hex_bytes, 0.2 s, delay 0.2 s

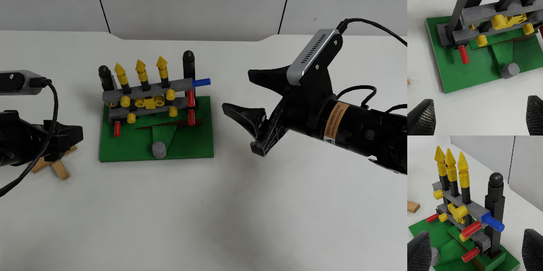R 60 474 321, -79 30 53, 56 0 83, 64. L -220 506 271, 41 73 55, 91 -34 -23, 63. Camera 700, 0 89 47, 100 0 0

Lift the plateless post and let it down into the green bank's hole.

80E8007E680F7FD7FF4CF8637FC78576B90E7394B9
